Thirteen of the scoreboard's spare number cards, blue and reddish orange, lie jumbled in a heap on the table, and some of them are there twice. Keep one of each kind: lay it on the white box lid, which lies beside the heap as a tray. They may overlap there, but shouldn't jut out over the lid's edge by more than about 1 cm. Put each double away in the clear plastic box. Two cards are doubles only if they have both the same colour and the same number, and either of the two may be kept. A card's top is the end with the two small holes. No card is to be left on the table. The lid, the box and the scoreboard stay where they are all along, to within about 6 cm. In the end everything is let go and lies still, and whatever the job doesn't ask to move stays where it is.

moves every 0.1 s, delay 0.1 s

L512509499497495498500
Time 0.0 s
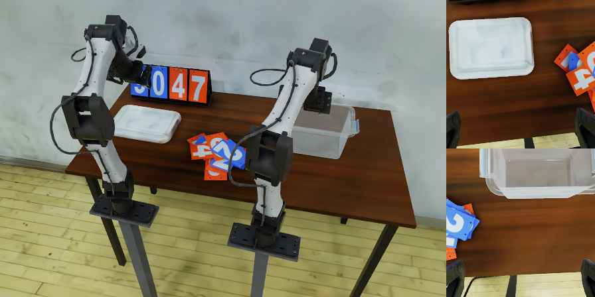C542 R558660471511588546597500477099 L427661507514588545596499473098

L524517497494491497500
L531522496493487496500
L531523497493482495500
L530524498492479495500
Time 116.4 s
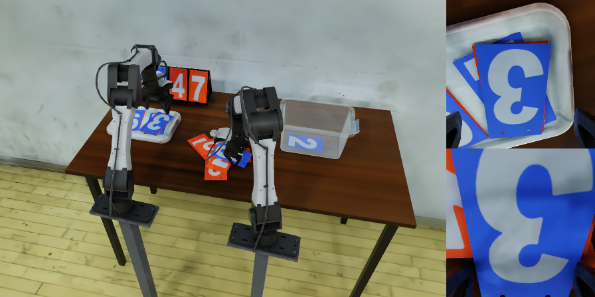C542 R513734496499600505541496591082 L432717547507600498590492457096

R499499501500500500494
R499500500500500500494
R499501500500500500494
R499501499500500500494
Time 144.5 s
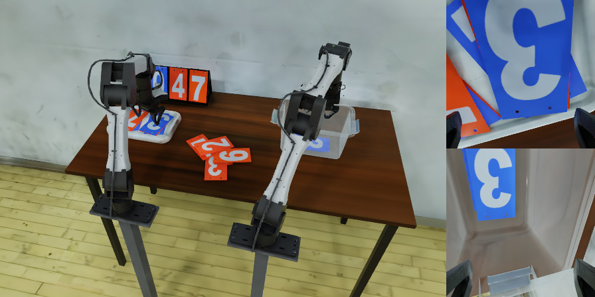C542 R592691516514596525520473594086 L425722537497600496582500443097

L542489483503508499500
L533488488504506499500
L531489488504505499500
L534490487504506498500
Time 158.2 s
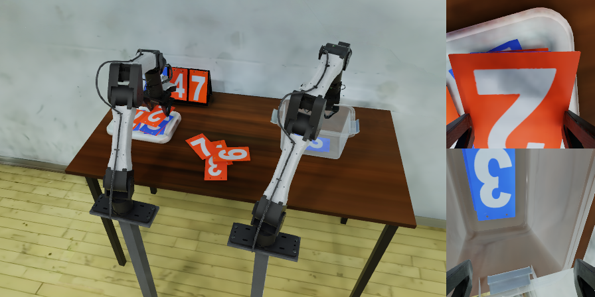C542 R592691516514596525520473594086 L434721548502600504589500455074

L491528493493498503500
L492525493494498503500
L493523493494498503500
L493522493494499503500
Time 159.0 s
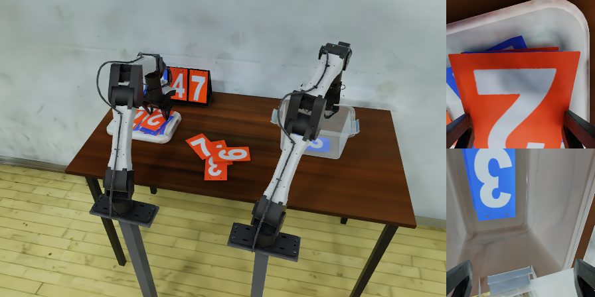C542 R592691516514596525520473594086 L433727546500600499590499456074

L498504499
hold
hold
hold
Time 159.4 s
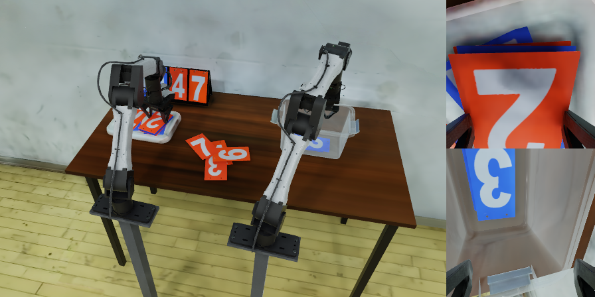C542 R592691516514596525520473594086 L432728546499600498590500457074

hold
R485500500499503502511 L501500501500500499523
R470500500499506504511 L501500501500500499523
R459499499498508505505 L501500501500500499512
R464495501500507504500
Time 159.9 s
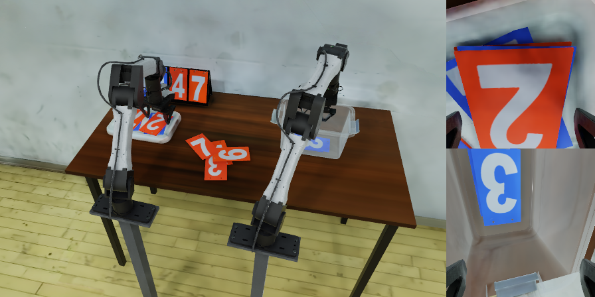C542 R585693516511597521523476594097 L432728546499600498590500457096

R465493500501509504500
R464496498500511504500
R458497498499511505500
R465497500500509504500
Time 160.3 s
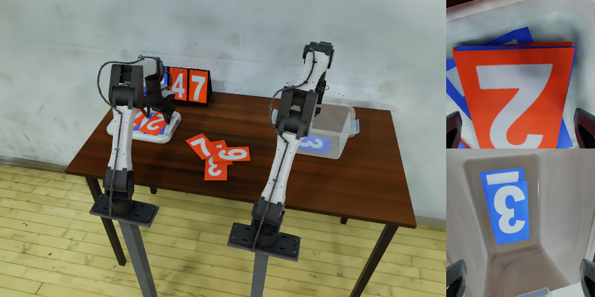C542 R573691516509598520530478593097 L432728546499600497590500457096

R466498499499510504500 L500498501
R464499498499511505500 L500498501
R457500498498512505500 L501498501
R464500497498510504500 L501498501
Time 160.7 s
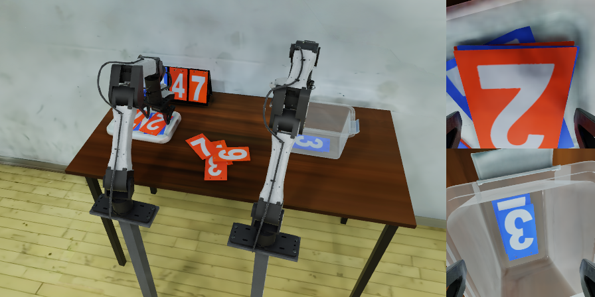C542 R561691516506598519538480591097 L432728546499600497590500457096

R465502496498510504500 L501492501
R464504495498511504500 L501485501
R458506495497512504500 L501480501
R466503497498510503500 L501484500
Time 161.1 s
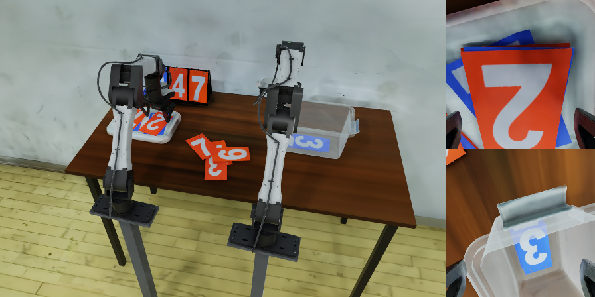C542 R549693515503599515545485588097 L432725546499600498590500457096

R467506498498511503500 L501484500
R466509497498512502500 L500481499
R460512497498512502500 L501478500
R468509498499510502500 L501482501
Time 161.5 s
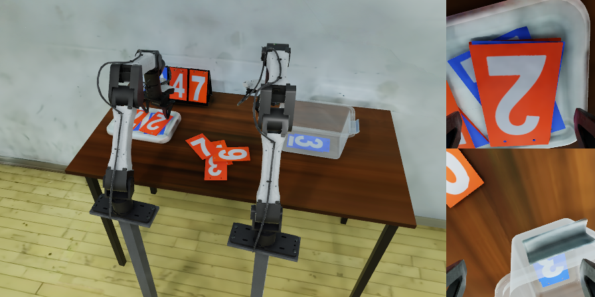C542 R537697515502599512552489585097 L432720546499600498590499457096

R470509497499511501500 L501489501
R469511498499512501500 L501494499
R462515497498512501500 L500496499
R469512498498510501500 L500496498
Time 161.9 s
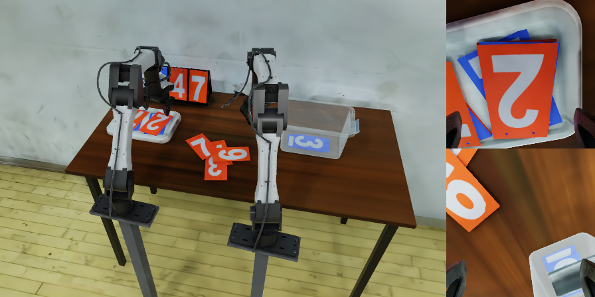C542 R526700515502599510559491580097 L432718547500600499590500457096

R470514498498511501500 L500496498
R469518499497512501500 L500496499
R463524497496512501500 L500496500
R470523498495510500500 L500497500
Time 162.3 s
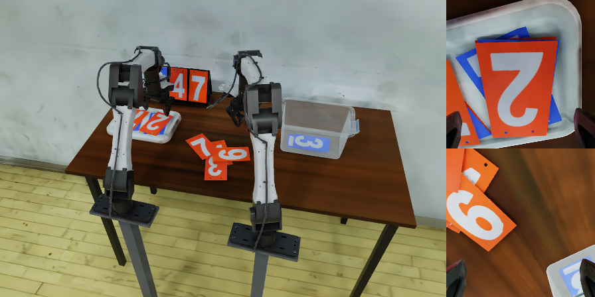C542 R516702514501599511565491575097 L432718546500600498590499457096

R470528497494511500500 L501497500
R469531498493512500500 L500497500
R462533499493512500500 L500498500
R469528500495510500500 L500498500
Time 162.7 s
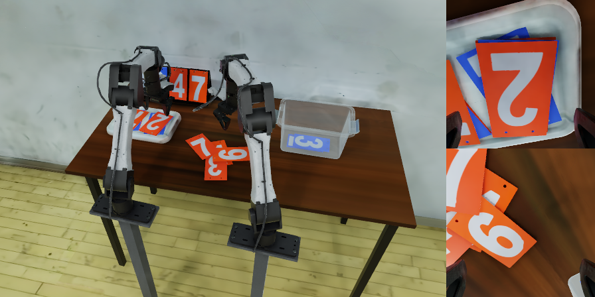C542 R505708513501600506571495570097 L432718546500600498590499457096

R469525502496510500500 L500498500
R466521504498511500500 L500498500
R461524504497511501500 L500498500
R467522502497510500500 L500498500
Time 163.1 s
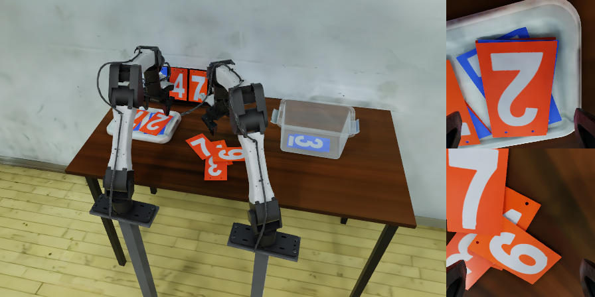C542 R495714512501600503576497565097 L432718546500600498590499457096

R472520502497510500500 L500498500
R476517503498509501500 L500498500
R477516503498508501500 L500498500
R478517500497506501500 L500498500
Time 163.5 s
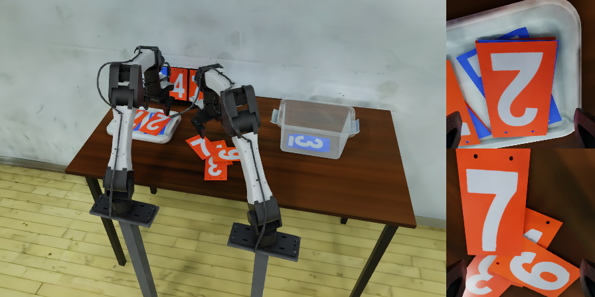C542 R488717513501600502581498559097 L432718546500600498590499457096

R480516500497505501500
R483514500497505500500
R485513500497504500500
R486513500497504500500
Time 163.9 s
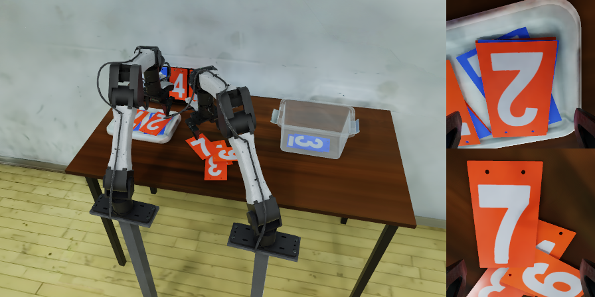C542 R483719513501600502583498556097 L432718546500600498590499457096

R487513499497504500500
R487514499497503500500
R489513498497503500500
R491511498497502500500
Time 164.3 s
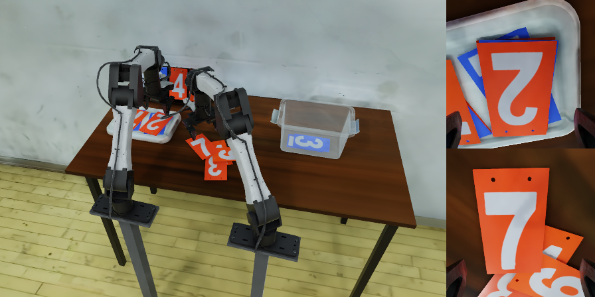C542 R481721513501600501584499554097 L432718547500600498590500457096

R493510499497501500500
R494510499
R494510499
R494511498
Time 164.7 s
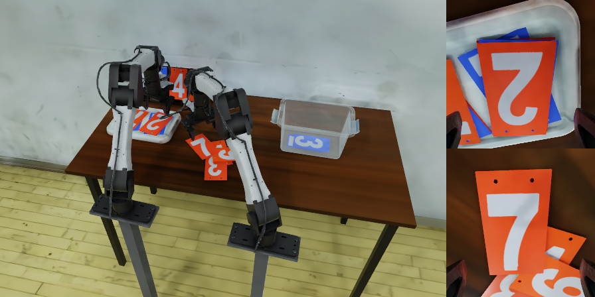C542 R480721514501600501584499554097 L432718547500600498590500457096

R495509498
R497505499
hold
hold
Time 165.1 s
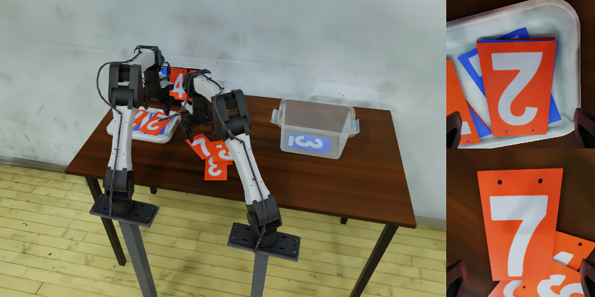C542 R479723513501600498584500553097 L432718547500600498590500457096

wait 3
R500509500499500499500
R499516499498500498500
R499521499497500498500
R499521499497499497500
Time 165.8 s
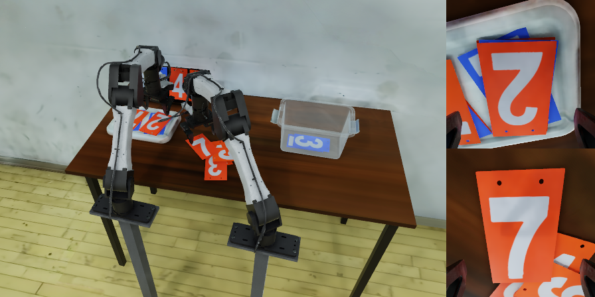C542 R479726512502600496585500553097 L432718547500600498590500457096

R499516500
R499512501
R499508502
R501510500
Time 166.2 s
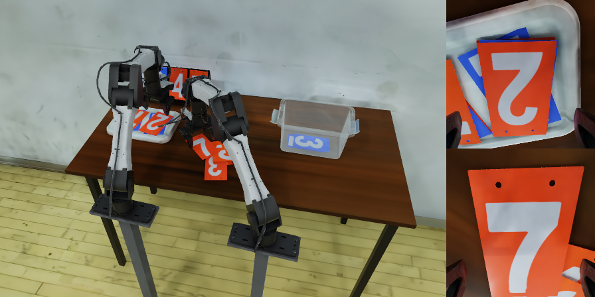C542 R478730513503600495584500554097 L432718547500600498590500457096

R502513498
R504515496
R504514496
R504511495
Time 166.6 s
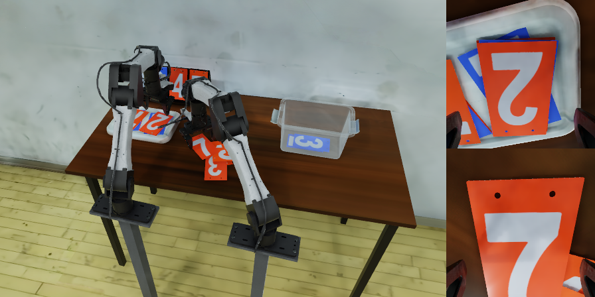C542 R478733513502600496584500554097 L432718547500600498590500457096

R504508496
R503507496
R503507496
R503507496
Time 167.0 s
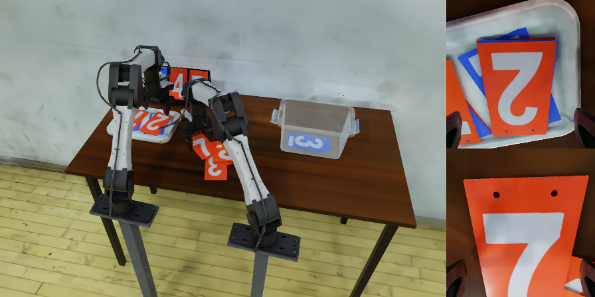C542 R478733513503600495584500554097 L432718547500600498590500457096

R503505497
R502502499
hold
hold
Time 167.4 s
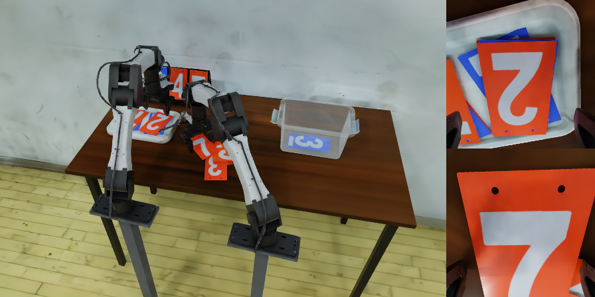C542 R478735512503600494584500554097 L432718547500600498590500457096

hold
R501500500500500499495
R501499500500500500495
R500499500500500500494
R500500500500500500494
R500499500500500500494
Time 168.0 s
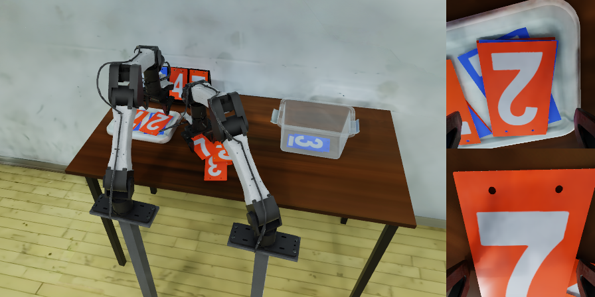C542 R479735512504600495584499554088 L432718547500600498590500457096

R499499499500500501494
R499499500500500501494
R500499500500500500494
R499499499500500501494
